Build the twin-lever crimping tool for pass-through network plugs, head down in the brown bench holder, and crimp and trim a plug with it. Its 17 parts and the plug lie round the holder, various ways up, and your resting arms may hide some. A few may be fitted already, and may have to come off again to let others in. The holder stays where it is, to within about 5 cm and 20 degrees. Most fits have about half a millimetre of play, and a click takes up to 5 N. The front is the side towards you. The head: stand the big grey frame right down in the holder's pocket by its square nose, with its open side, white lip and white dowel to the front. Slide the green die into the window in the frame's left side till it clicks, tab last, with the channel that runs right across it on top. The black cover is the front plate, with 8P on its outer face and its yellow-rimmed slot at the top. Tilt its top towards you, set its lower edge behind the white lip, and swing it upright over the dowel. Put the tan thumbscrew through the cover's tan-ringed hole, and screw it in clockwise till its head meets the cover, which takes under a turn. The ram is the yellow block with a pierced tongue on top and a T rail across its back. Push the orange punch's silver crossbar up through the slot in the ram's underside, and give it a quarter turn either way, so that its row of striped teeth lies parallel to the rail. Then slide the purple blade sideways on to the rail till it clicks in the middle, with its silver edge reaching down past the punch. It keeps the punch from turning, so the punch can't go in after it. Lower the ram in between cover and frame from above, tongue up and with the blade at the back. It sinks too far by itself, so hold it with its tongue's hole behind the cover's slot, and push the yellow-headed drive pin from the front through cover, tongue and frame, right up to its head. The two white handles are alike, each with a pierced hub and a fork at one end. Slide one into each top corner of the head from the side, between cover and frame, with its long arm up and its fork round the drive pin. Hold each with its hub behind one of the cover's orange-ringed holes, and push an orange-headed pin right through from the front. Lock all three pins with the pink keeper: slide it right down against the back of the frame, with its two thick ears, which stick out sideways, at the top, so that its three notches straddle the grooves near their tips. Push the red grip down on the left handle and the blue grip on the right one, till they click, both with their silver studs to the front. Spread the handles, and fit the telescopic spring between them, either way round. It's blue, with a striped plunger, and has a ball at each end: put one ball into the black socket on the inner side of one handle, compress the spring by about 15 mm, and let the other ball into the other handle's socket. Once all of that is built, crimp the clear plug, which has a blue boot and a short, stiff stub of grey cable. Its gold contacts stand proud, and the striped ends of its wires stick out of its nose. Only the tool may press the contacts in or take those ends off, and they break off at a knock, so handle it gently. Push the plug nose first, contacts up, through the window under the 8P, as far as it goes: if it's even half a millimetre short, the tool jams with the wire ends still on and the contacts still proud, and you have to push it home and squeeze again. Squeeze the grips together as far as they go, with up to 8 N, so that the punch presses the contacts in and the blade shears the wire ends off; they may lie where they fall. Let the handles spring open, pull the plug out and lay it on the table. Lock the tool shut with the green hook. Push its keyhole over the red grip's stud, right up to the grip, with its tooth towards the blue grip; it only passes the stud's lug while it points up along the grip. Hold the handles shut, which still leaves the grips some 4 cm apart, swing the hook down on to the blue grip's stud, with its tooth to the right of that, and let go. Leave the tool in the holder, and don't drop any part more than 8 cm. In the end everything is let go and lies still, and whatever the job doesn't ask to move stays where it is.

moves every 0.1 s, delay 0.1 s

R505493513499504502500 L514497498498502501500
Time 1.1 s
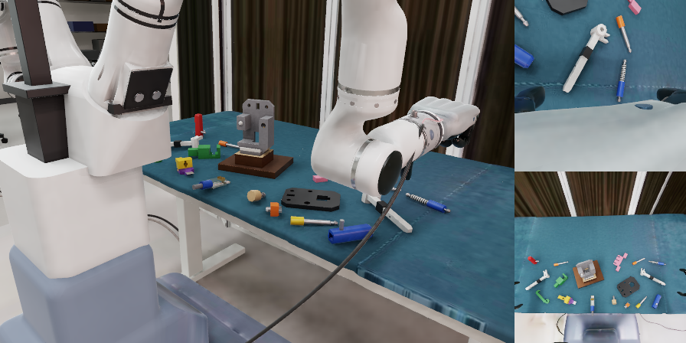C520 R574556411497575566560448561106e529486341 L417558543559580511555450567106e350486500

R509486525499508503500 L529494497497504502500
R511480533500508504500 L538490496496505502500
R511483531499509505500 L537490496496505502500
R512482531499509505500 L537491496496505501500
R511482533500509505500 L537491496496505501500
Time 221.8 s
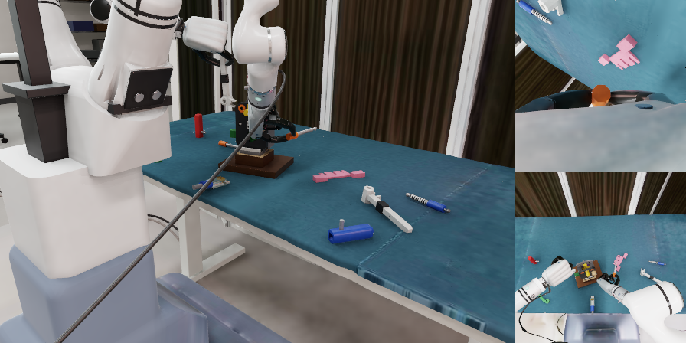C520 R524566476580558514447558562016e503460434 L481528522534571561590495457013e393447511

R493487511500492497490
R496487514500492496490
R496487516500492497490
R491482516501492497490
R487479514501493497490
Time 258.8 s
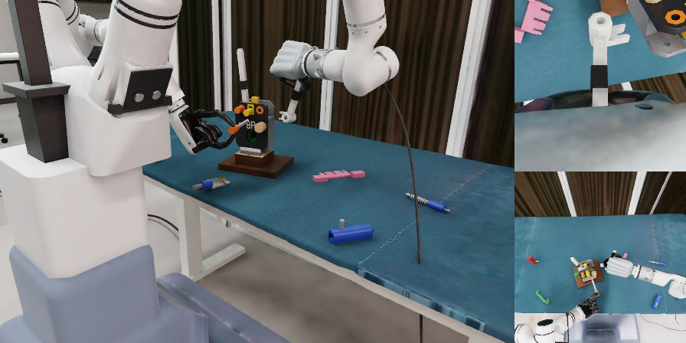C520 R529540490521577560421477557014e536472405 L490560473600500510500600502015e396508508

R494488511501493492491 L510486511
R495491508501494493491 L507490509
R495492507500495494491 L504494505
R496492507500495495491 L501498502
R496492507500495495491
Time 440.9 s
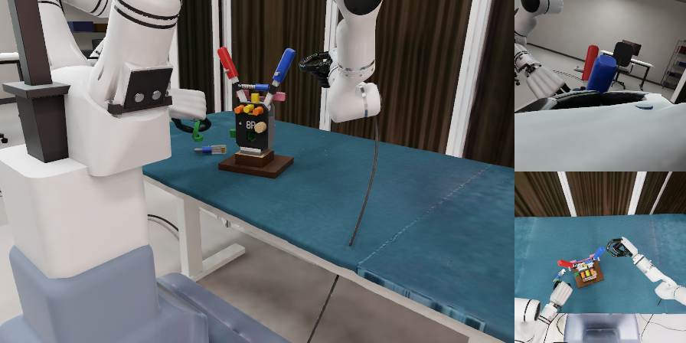C520 R529526497413485547550473582000e536490399 L461570517511578562599487498012e433500497

L508466495516500491492
L507467498514499490492
L506469500515498490492
L506471499516499490492
L506474498516499490492
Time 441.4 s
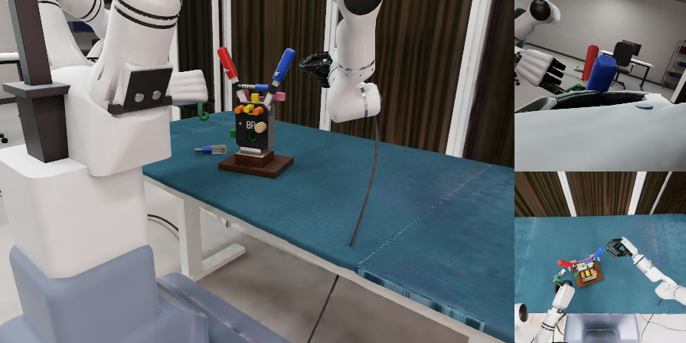C520 R529526497413485547550473582000e536490399 L465553515521552583596475491012e421506503

L506476497516499491492
L506477496516500491492
L506478495517500491492
L506479495517500491492
L507479495517500491492
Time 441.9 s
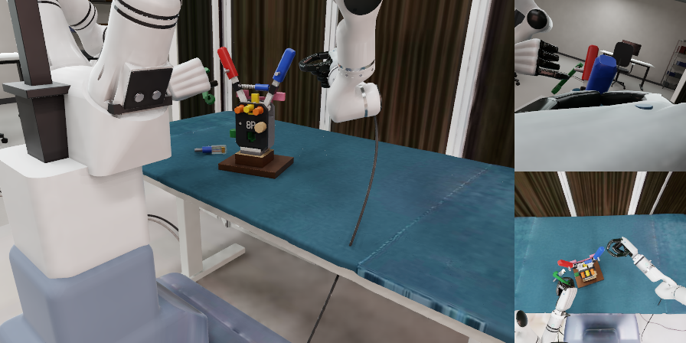C520 R529526497413485547550473582000e536490399 L469540513526520594592464482012e414513501

L506479496517500491492
L506479496517500491492e490510495
L506479496518500492492e489510496
L506480496518499492492
L507479496518500492492
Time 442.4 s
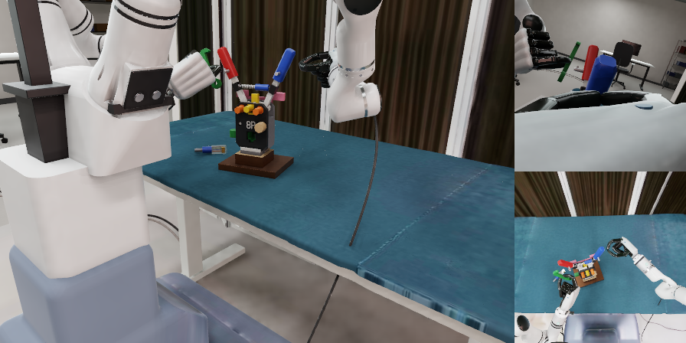C520 R529526497413485547550473582000e536490399 L472529511527486595586458470012e412518498

L507479495518500492492
L504487497511500495492e494505497
L502495498503500498492e491503500
hold
hold
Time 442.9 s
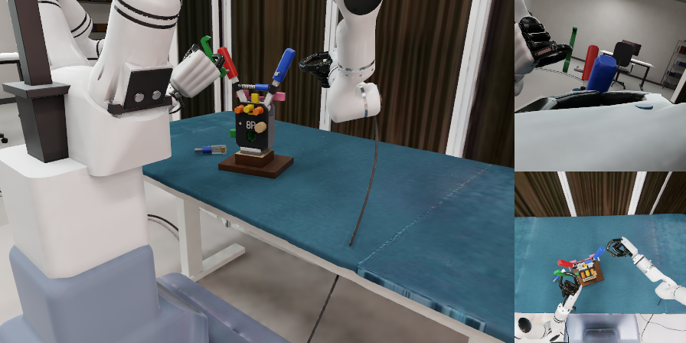C520 R529526497413485547550473582000e536490399 L474523509524466591582457462012e411520496

hold
hold
L501501503
L502501506
L502500506500499501492
L502500506e487501504
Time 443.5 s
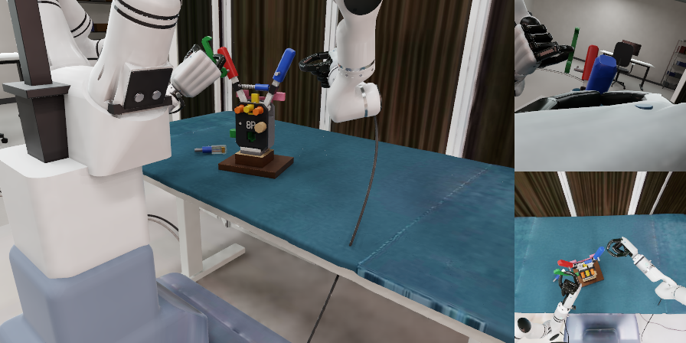C520 R529526497413485547550473582000e536490399 L474523511524467591582457462012e410520496

L503500507e484502503
L502500509
L501500505
hold
hold
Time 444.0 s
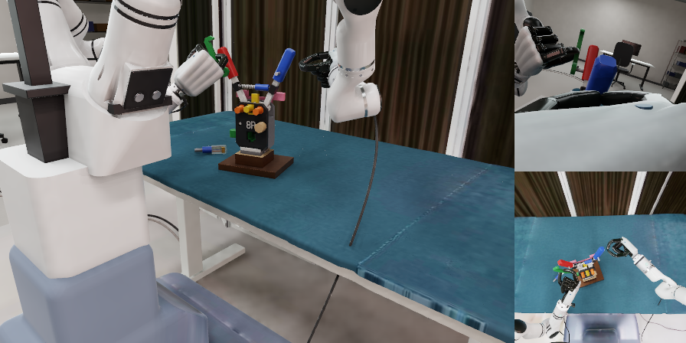C520 R529526497413485547550473582000e536490399 L476523513524467591583458463012e407521497

hold
L501500504
L502500506
L503500507
L503499507
L503499507e491501501
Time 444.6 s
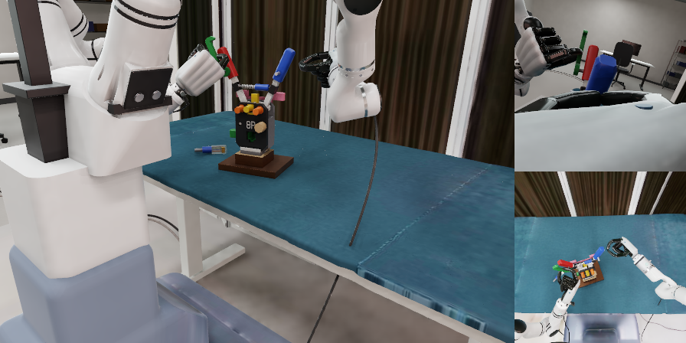C520 R529526497413485547550473582000e536490399 L476523515524467591582457463012e406521497

L503500507e490502501
L501500506
L501500502
hold
hold
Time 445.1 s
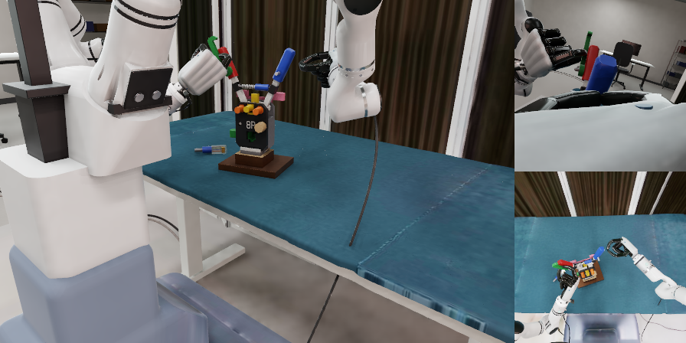C520 R529526497413485547550473582000e536490399 L477523517524467591582458463012e404521497

hold
L500500501
L500500501499500501492
L501499501500500504492
L502498500502500506492
L503497499504501510492
L504497498506501513492e488478521
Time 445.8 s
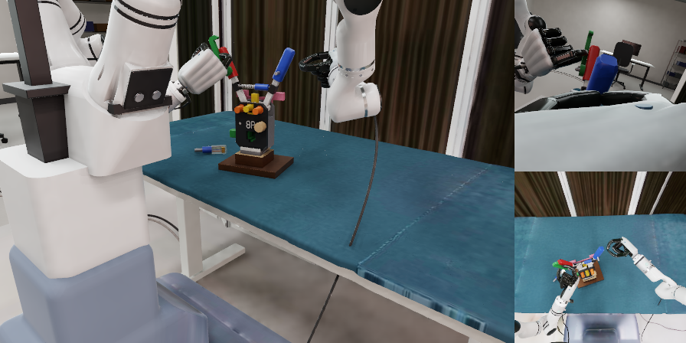C520 R529526497413485547550473582000e536490399 L478522517526467591585464463012e403518500

L505497498506501514492e488476520
L504497498505500513492
L502498499503501508492
L501499500501501503492
hold
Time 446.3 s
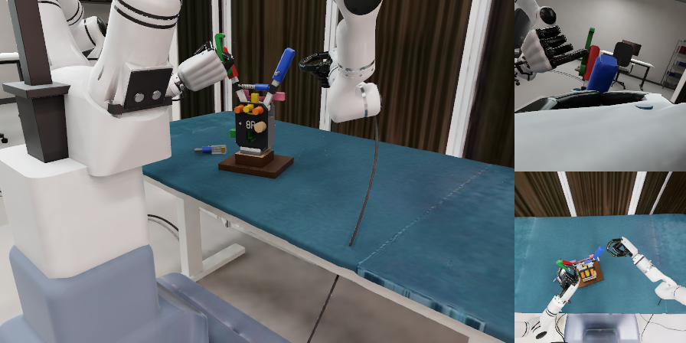C520 R529526497413485547550473582000e536490399 L480521516533465588590483460012e399508508

hold
hold
L502499498503500506492
L504498496507499512492
L505497497507500514492
L506498498506501514492
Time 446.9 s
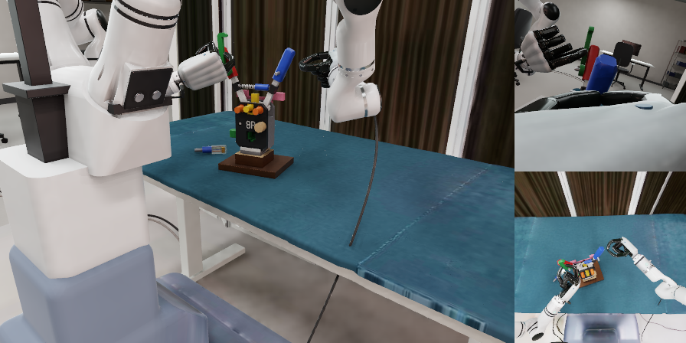C520 R529526497413485547550473582000e536490399 L481521515536463586591496460012e399503511

L506498498506500514492
L505498497506500514492
L505499497506500515492
L506499497506500515492
L506500498506501514492
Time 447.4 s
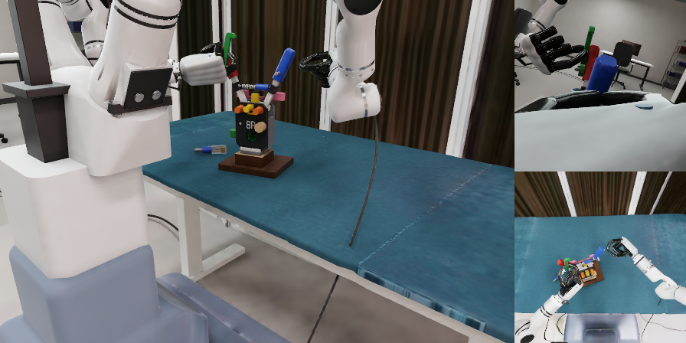C520 R529526497413485547550473582000e536490399 L484520514545463581589524461012e399488516

L506500497506501514492
L505500497506500515492
L505500497506500514492
R499498500 L505501497506500514492
R499497501 L506501497506500514492
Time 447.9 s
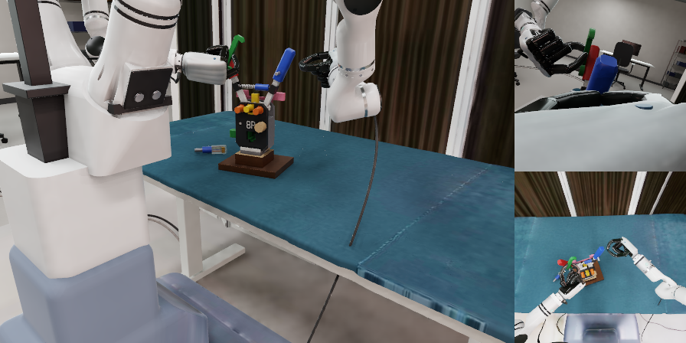C520 R529526497413485547550473583000e537489399 L487521513554467577580549465012e402472517

R498496502 L506501497506500515492
R497495503 L505501497506501514492
R497494503 L505502496506501514492
R498494503 L505502497507500514492
R498494503 L505503497507500514492
